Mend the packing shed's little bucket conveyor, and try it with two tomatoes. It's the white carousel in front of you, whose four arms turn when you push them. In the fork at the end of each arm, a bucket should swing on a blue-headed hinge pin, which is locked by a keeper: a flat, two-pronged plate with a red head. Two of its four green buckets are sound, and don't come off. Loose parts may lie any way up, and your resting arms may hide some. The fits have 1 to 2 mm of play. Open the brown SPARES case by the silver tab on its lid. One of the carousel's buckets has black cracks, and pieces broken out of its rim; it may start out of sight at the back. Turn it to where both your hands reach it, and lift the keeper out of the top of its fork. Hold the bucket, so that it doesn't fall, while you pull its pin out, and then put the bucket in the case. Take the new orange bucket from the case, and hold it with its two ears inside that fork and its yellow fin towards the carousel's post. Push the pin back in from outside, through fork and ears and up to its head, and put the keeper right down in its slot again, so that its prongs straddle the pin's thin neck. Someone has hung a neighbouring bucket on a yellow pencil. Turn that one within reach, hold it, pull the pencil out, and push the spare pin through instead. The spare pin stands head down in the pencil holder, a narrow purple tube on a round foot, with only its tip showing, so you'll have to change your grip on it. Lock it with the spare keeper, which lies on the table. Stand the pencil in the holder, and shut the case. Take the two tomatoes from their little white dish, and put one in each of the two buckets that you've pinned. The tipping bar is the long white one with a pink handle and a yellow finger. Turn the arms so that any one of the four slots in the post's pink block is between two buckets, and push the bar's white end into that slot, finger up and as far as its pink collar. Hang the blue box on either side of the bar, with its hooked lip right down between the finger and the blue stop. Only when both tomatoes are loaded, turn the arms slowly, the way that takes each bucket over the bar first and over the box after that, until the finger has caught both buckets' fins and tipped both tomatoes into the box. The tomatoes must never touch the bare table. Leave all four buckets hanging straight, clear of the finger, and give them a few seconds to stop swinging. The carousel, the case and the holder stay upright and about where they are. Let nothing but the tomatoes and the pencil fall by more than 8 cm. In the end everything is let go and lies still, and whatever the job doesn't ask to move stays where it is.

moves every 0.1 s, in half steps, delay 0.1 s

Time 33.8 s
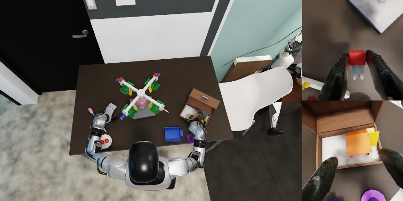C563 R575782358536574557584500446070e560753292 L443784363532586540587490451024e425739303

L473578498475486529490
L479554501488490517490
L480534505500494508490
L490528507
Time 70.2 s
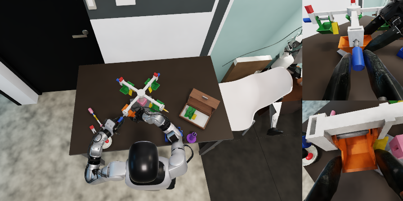C563 R471764360440568542559501581052e530741321 L457755350556525579581500442016e424754272

L512500516
L511502514
L511500514
L514500514
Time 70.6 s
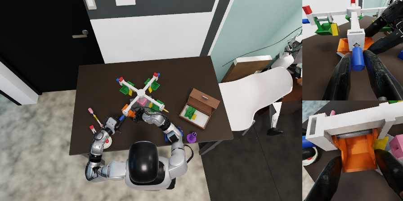C563 R471764360440568542559501581052e531741321 L459755353556526579581500442016e424754275

Re507490504 L514500514
Re507490504 L510500510
L506500506
L500500500
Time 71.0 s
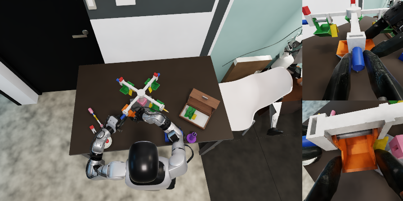C563 R471764360440568542559501581052e531740322 L460755354556525579581499442016e424755277

hold
L499498499
hold
R500500500500500500520 L499498499500500500531
R501498499500500500520 L499498499500500500531
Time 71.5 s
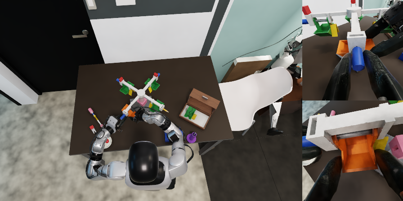C563 R471764360440568542559501581053e532740322 L460755354556525579581499442019e424755276

R514486492500500500517 L489494486500500500525
R527472482 L478486471501500501506
R543456472 L472482463
R550450465 L472478463503502503500
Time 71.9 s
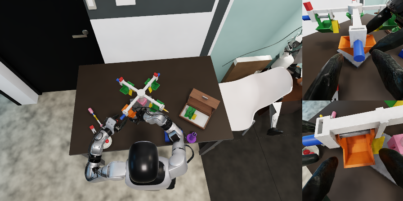C563 R474760358440568542558501581070e534739321 L456755350555528579582499443046e423753273

R550458468501502504500e540498495 L468498478494502508500
R544472474504502510500e555502488 L463518491487500515500
R551486473512504527500 L459554515469496522500
R554492470521506541500 L454582530457490528500
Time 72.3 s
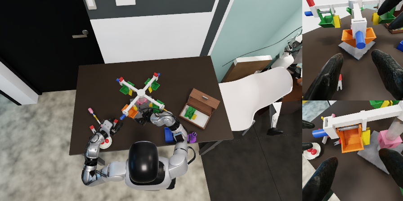C563 R483755355438565545560502580070e541741318 L452757347554535576581500442046e421750271

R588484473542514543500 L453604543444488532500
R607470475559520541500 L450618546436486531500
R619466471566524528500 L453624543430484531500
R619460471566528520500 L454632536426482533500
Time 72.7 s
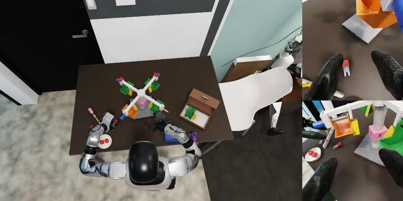C563 R499758349432541561568505573070e558751295 L445771355543564564584498446046e419744284

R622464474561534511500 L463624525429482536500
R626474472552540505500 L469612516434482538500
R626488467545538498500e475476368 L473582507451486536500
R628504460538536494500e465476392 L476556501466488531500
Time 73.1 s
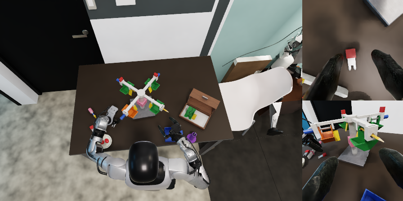C563 R520755344446514583583492555070e561751264 L441789360525589538589494455046e426741302

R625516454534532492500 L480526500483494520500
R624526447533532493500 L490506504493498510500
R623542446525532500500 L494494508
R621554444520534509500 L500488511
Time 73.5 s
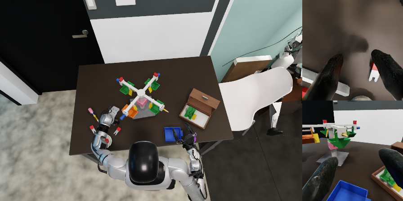C563 R542758338465495593592482534070e554750251 L438795359514595526591497459046e430741308

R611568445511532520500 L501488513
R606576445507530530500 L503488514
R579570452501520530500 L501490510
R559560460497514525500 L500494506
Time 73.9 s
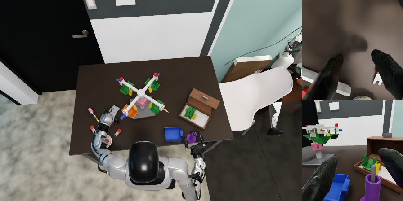C563 R559767332482483597598491517070e549755252 L438794360514595527591499459046e431740309

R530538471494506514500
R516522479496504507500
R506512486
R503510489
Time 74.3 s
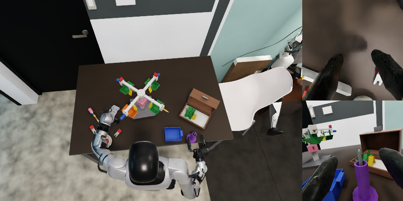C563 R564772329487481597599500513070e548757255 L438794360514595528591499459046e431740309

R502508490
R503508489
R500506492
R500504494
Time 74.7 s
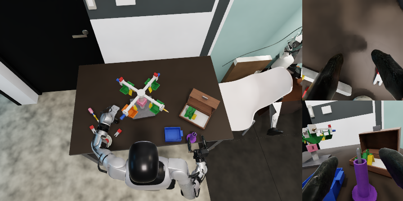C563 R565773328488482598599500512070e548757254 L438794360514595528591499459046e431740309

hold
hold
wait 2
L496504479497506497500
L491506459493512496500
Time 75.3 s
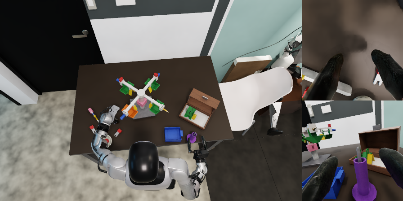C563 R565773327488482598599500512070e548757254 L438794360514595527591499458046e429740307

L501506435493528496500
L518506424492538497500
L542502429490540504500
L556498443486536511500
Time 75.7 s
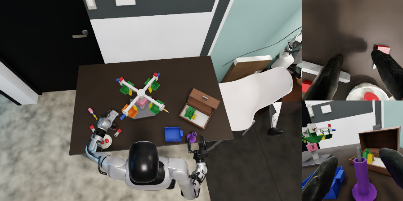C563 R565773327488482598599500512070e548757254 L437794350516596521584498445046e425739303

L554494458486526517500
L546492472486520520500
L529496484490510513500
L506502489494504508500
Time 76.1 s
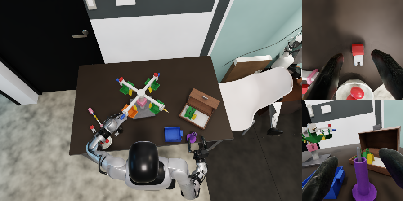C563 R565773327488482598599500512070e548757254 L447792344512599512573500432046e426738304

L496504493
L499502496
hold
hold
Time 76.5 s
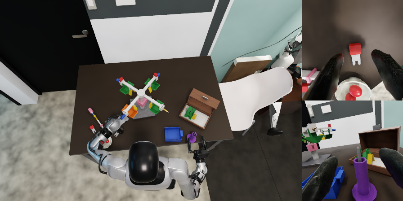C563 R565773327488483598599500512070e548757254 L447793343509599510573500431046e427738306

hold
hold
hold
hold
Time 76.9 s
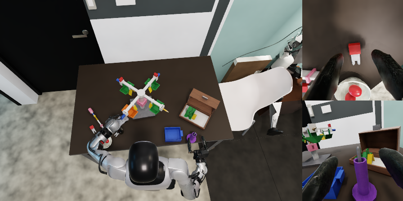C563 R565773327488483598599500512070e548756254 L447793343509599510573500431046e427738305

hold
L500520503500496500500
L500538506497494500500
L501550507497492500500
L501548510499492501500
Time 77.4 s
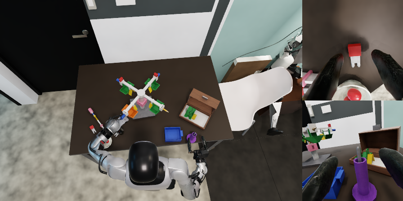C563 R565773327488483598599500512070e548756254 L447797343509599509574499433046e428740305

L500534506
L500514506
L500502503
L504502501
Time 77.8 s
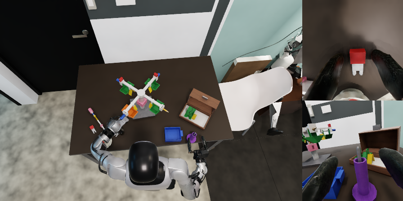C563 R565773327488483598599500512070e548756254 L446802344508599509577500436046e430743306

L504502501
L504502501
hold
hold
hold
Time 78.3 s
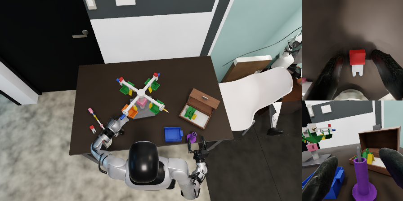C563 R565773327488483598599500512070e548756254 L447802344508599509577500436046e430743306

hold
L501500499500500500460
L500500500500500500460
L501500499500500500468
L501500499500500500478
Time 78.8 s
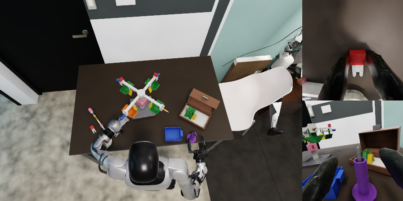C563 R565773327488483598599500512070e548756254 L446802344508599509577500436024e430743306

L501498499500500500478
L500498500500500500478
L500478500
L500456500
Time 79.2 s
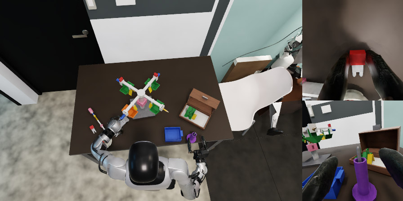C563 R565773327488483598599500512070e548756254 L447802344508599509576500435024e429743306

L491444503502498490490
L483448505502494482490
L467442512509488463490
L460430525519486451490
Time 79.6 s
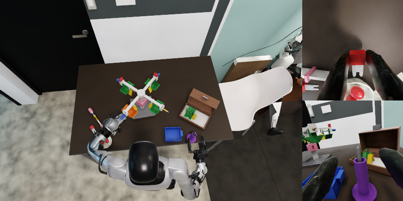C563 R565773327488483598599500512070e548756254 L443794344512599511578497437023e426739304

L464404538539484454490
L484384546553488460490
L509356552567488463490
L522336557576484463490
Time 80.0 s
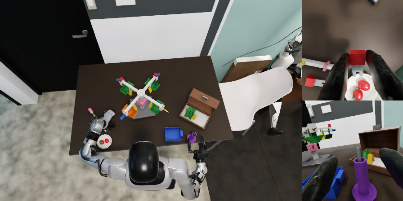C563 R565773327488483598599500512070e548756254 L437780350532589532582491444023e419734295

L537326547576492452490
L543322536573500443490
L553326521576504446490
L566328511579502452490e506538477
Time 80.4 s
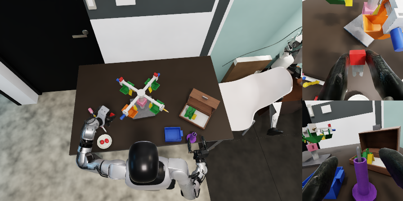C563 R565773327488483598599500512070e548756254 L444755357550558564583491445023e417736288

L574358501574498462490e516554488
L574384498568494467490
L569434494551498475490
L561466491538502482490
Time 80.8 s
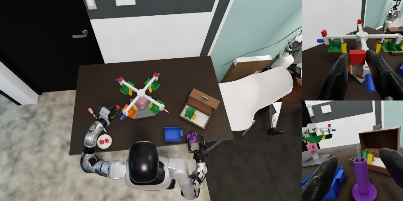C563 R565773327488483598599500512070e548756254 L456734360557515581582495443023e420746285

L538502494523502492490
L521524496511502497490
L509520497
L506508497
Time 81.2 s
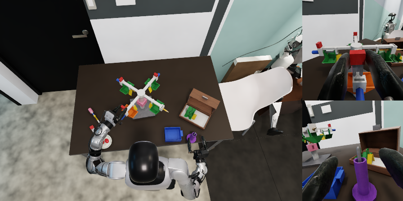C563 R565773327488483598599500512070e548756254 L463733359558501581581497442023e424753284

L504502499
L504504499
L504504499
L503502497
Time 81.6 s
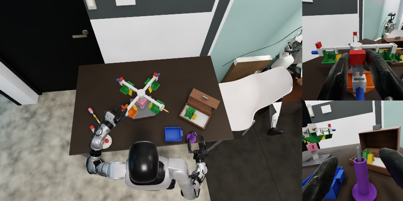C563 R565773327488483598599500512070e548756254 L463733359558500581581498442023e424753284

hold
hold
hold
hold
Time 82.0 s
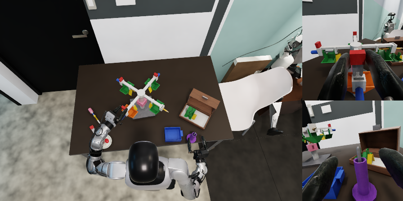C563 R565773327488483598599500512070e548756254 L463734359559500581581498442023e424753283

L500500497
L499500493
L497504494
L497508497
L497512500
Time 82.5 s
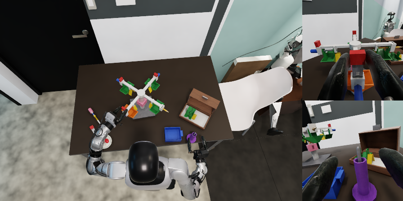C563 R565773327488483598599500512070e548756254 L463735358559501581581498441023e424754282

L499516501
L500518503
L500522503
L497526503
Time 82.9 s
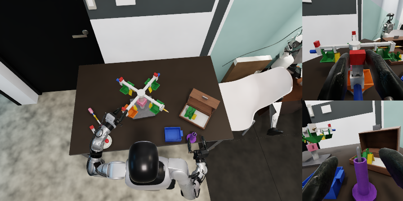C563 R565773327488483598599500512070e548756254 L463736358559499581581499441023e425755281

L499526501
L499526501
L499528501
L499528501
